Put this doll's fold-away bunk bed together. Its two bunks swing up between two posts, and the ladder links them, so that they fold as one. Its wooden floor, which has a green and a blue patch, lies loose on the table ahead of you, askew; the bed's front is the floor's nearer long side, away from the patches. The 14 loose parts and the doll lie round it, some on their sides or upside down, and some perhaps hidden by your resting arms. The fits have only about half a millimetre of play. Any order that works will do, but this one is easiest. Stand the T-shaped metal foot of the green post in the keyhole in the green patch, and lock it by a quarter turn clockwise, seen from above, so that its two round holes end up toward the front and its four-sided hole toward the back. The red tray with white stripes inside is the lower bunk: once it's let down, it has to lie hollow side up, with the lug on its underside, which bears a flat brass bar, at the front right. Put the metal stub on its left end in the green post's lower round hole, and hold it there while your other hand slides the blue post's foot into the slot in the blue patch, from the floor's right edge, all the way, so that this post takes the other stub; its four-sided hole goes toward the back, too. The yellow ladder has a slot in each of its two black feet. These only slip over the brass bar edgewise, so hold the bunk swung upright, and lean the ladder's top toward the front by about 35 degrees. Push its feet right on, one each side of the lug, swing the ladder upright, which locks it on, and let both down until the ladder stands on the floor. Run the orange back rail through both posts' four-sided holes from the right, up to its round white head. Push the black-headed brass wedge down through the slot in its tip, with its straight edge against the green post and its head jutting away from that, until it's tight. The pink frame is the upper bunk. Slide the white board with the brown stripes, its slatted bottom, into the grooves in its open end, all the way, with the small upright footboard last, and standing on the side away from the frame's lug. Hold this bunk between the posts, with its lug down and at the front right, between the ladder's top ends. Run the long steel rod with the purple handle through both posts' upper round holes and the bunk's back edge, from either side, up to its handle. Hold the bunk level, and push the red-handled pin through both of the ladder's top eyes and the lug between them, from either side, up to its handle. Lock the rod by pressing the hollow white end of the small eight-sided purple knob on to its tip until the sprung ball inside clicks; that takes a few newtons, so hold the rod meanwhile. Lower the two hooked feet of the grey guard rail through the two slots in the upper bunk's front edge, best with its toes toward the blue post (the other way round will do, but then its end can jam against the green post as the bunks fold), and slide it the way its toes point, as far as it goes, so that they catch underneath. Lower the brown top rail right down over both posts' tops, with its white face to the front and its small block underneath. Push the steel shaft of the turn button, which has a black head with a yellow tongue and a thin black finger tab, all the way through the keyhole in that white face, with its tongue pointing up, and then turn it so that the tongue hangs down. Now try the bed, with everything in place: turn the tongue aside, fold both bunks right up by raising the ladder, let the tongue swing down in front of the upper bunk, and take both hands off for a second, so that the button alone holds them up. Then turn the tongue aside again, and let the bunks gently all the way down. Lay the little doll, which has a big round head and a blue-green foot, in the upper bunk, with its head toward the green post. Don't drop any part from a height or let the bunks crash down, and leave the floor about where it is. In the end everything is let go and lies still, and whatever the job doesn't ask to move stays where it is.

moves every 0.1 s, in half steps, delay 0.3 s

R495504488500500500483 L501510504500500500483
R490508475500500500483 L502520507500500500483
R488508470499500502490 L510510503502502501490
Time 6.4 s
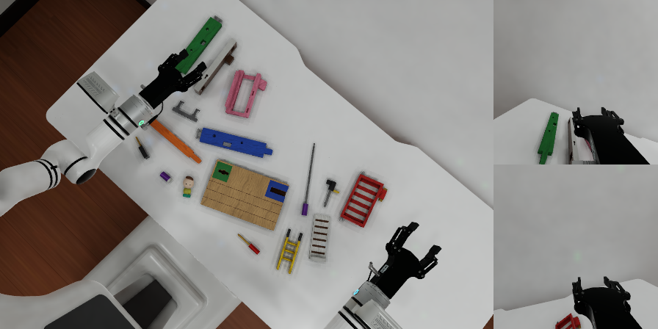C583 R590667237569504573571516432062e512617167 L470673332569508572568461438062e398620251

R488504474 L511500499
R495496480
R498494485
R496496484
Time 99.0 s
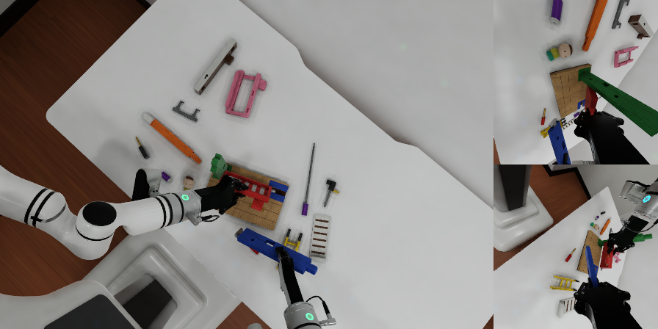C583 R518685227485576563489435576012e543582141 L498689259568571521528449582014e394616260

R508484538506480469490
R507484537505480468490e511482559
R507484537505480468490e511478567
R507478541505478468490
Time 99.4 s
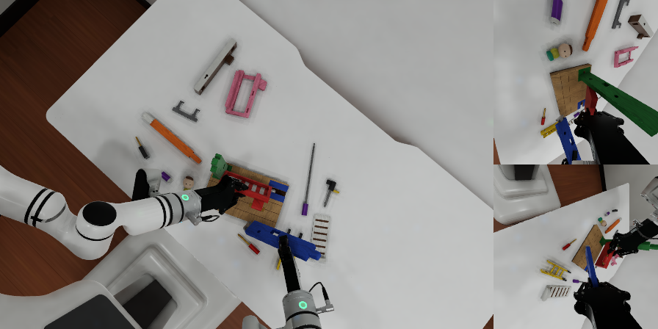C583 R521683234494576565464438570012e545581148 L498689259568571521528449582014e394616260

R508480539503478468490
R508482539503480468490
R506484539502480469490
R505484536500480471490
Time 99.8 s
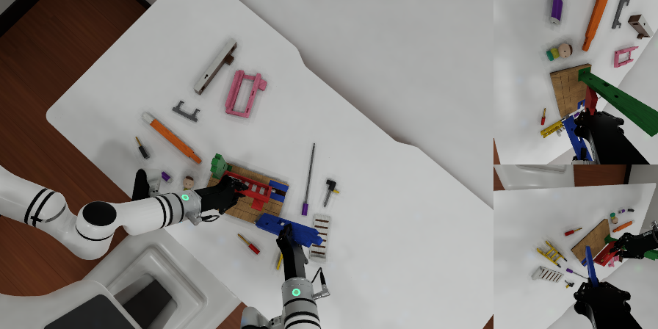C583 R524680240503575566440449561012e546577160 L498689259568571521528449582014e394616260

R507484535498480468490
R507484537498480468490
R505486536498480468490
R507490537496480468490
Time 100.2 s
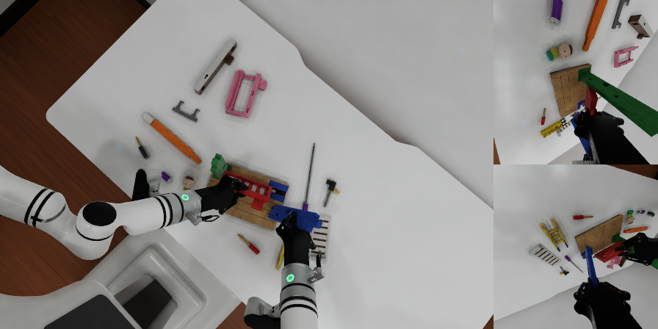C583 R527677247511574567421466551012e545574171 L498689259568571521528449582014e394616260

R507494537496482470490
R501506534498484477490
R496518524498488483490
R494522513497492487490e474514534
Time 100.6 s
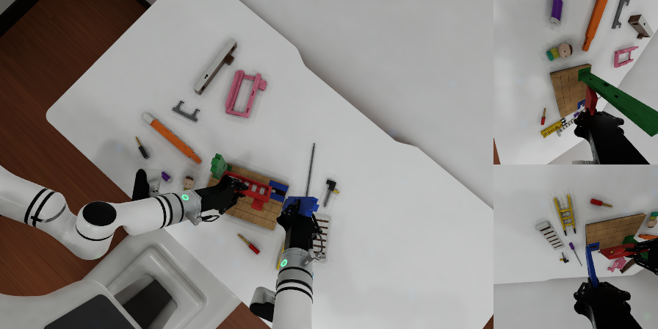C583 R529675254519572567409488540012e541572183 L498689259568571521528449582014e394616260

R495514511498496493490e481508526
R494510509
R495512503
R494516500
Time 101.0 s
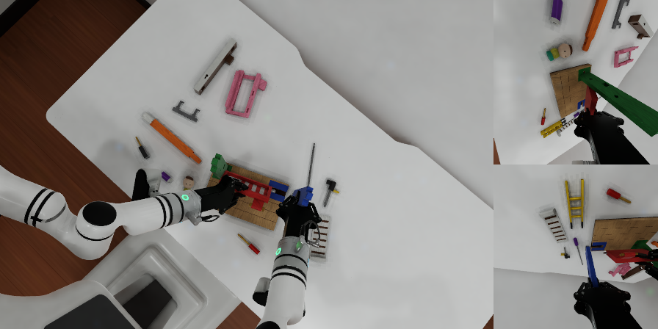C583 R530679257523571567406500533012e537574190 L498689259568571521528449582014e394616260

R494516500
R494516500
R496512499
R496506499
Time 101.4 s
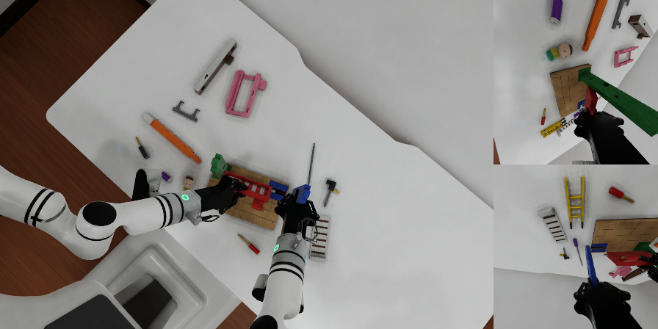C583 R529681258524571567405501533012e535576191 L498689259568571521528449582014e394616260

hold
hold
hold
hold
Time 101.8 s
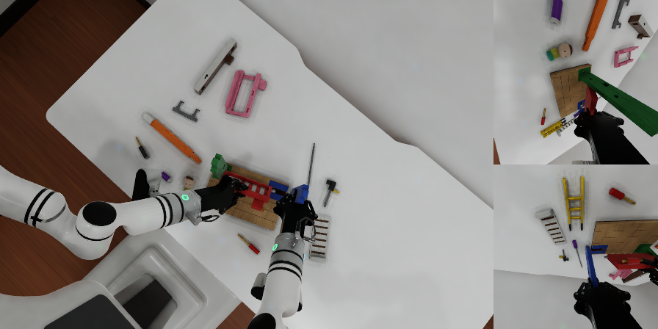C583 R529683258523571567405500533012e535577191 L498689259568571521528449582014e394616260

R498500501
R495500503
R493498502
R492496506
R492498506
R493498504
R495498503
R497498503
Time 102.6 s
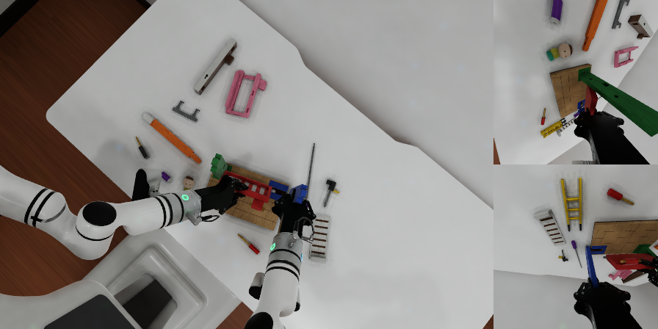C583 R528683259523571566406500533012e534578192 L498689259568571521528449582014e394616260

R495498503
R497498503
R497498503
hold
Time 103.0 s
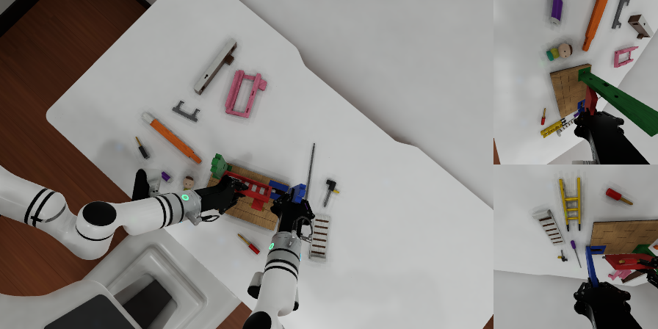C583 R527683259524571567406500533012e534578192 L498689259568571521528449582014e394616260

hold
hold
R498500499
R498498499
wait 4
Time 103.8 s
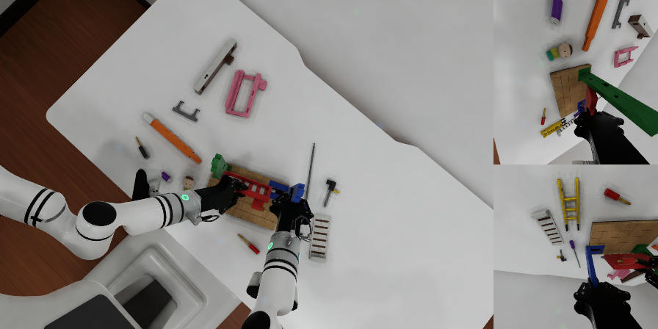C583 R527683259523571567405500533012e534578192 L498689259568571521528449582014e394616260

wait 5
R500500500499502502490
hold
R498500501
R496502501
R496502501
R495500503
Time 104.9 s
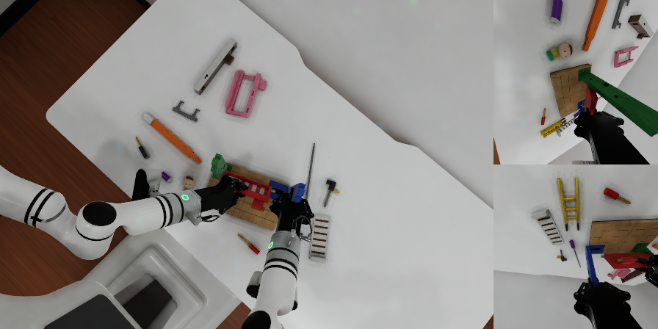C583 R527682259523571566406500533012e534577193 L498689259568571521528449582014e394616260

R495500503
R495500503
R493500502
R495500503
R495500503
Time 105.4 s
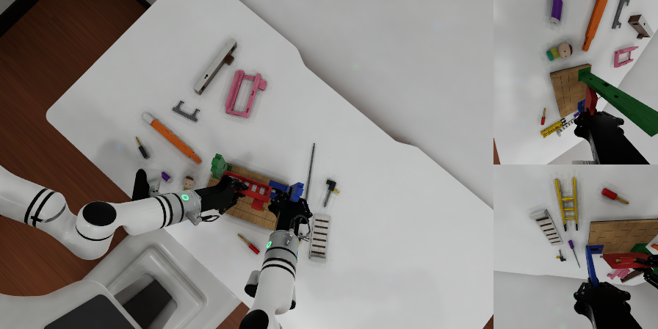C583 R526682259523571566406500533012e533578193 L498689259568571521528449582014e394616260

hold
hold
hold
hold
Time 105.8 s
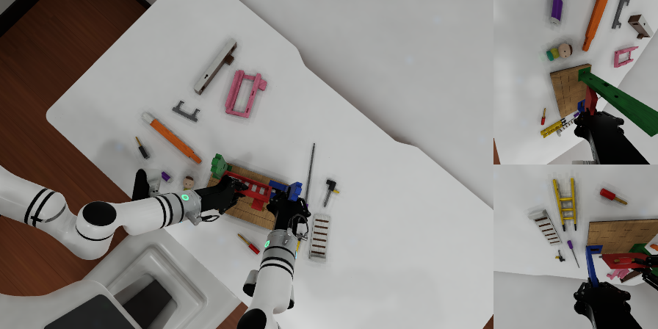C583 R525683260523571566406500533012e533578193 L498689259568571521528449582014e394616260

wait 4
R502500499501500502490
R505500497503500505490
R504500499
R500500500
R493500502
R491500504
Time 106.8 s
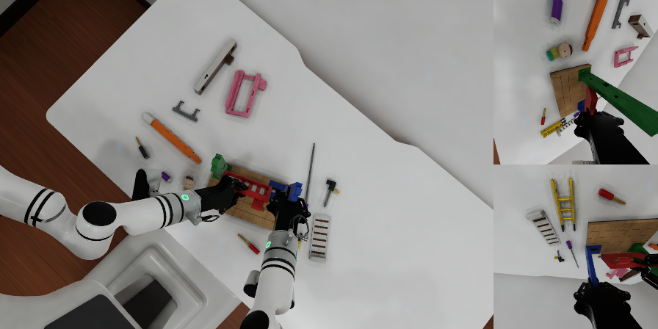C583 R525683260522571567406498533012e534578192 L498689259568571521528449582014e394616260

R486498505
R484498504
R484500504
R488500505
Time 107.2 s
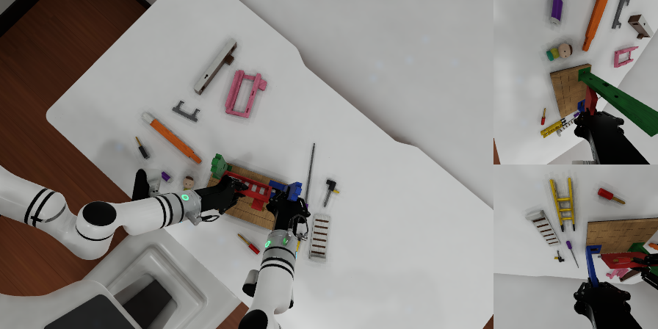C583 R525683260522571567406498534012e533578193 L498689259568571521528449582014e394616260

R491500504
R496500501
hold
hold
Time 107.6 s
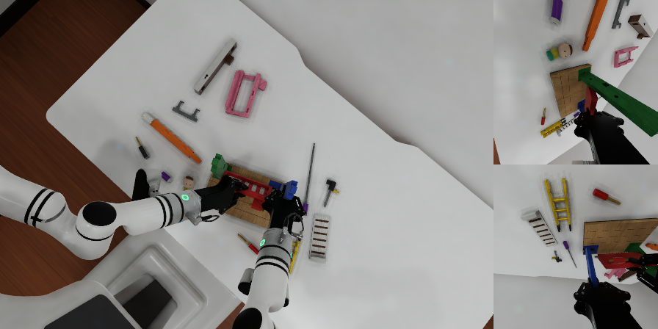C583 R523683261522571567406497534012e532579194 L498689259568571521528449582014e394616260

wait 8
R498500499
R496500501
R493500502
R489500503
R488500505
R486500507
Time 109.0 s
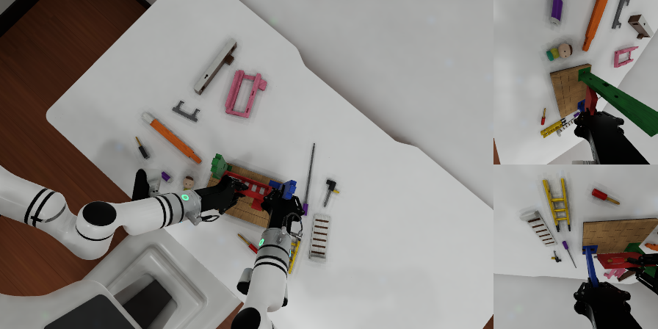C583 R522683261522571567406497533012e532579194 L498689259568571521528449582014e394616260

R491500504
R491500504
R491500504
R491500504
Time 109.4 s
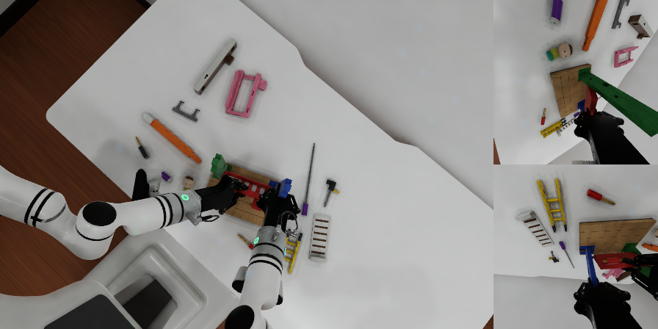C583 R520683262522571567406497533012e531579195 L498689259568571521528449582014e394616260

R491500504
R493500504
R493500502
R495500503
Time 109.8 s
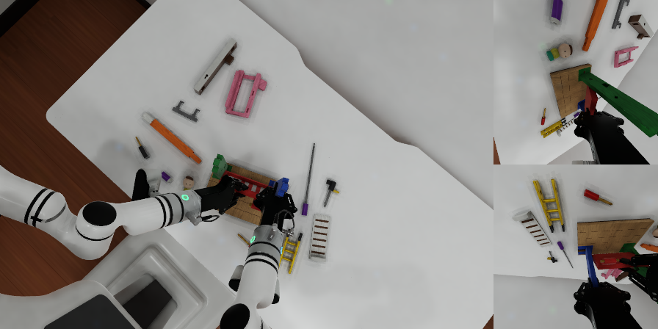C583 R518683262522571567406497534012e530580196 L498689259567571521528449582014e394616260

R495500503
R496500501
R496500501
R495500503
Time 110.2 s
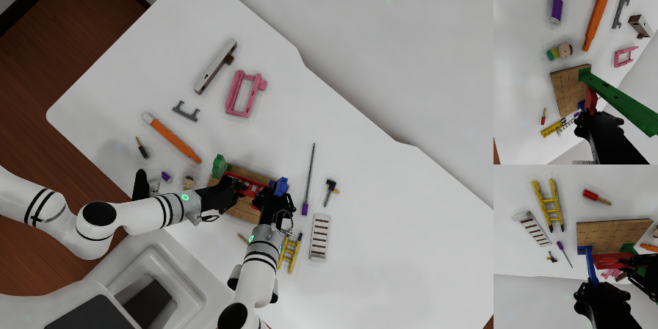C583 R518683262522571567406497534012e529580197 L498689259567571521528449582014e394616260

R498500501
R498498501
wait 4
R498500501499500502514
R498500501500500500507
hold
R510504494
R508504494
R505502497
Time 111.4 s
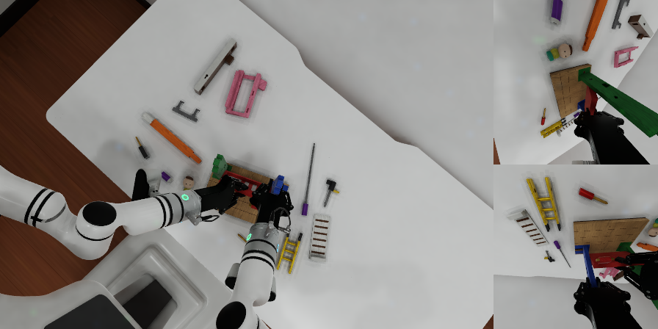C583 R516682263521571568406496533019e529580197 L498689259567571521528449582014e394616260

R505502497
R498484483500500500505
R492466467500500500505
R483466456501508511500
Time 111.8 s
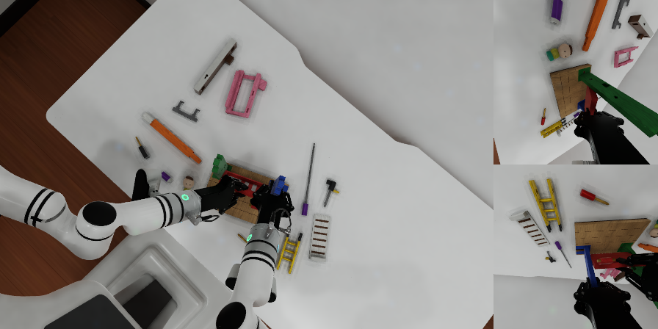C583 R517682263521571567406497533019e529579197 L498689259567571521528449582014e394616260

R475470454505516520500
R474486460507520527500
R478502467506522531500
R481508472506524531500e513522468
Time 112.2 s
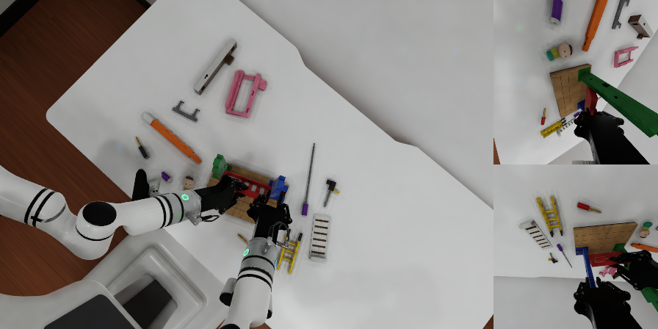C583 R514677255521571567407492537023e532578194 L498689259567571521528449582014e394616260

R478510475506524531500e508524471
R477514477505522528505
R477516477504522530505
R479514478504524530505
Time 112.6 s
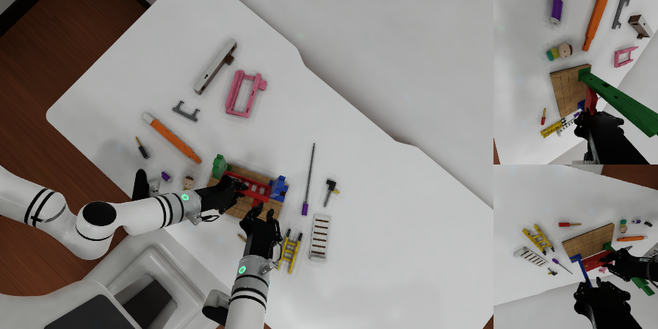C583 R509677249516572568419470551023e536582187 L498689259567571521528449582014e394616260

R485514477504524530500
R487514478504524530500
R492514477505526528500
R495514480503526528500
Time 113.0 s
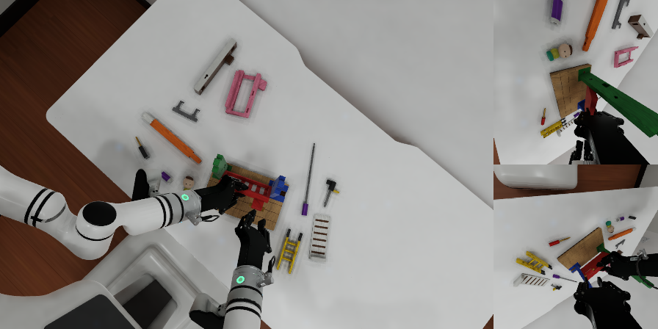C583 R505680244512573568437452562029e538587179 L498689259567571521528449582014e394616260

R496514478503526528500e502514463
R501512480503526528500
R500514477503524528500
R506514479503526526506
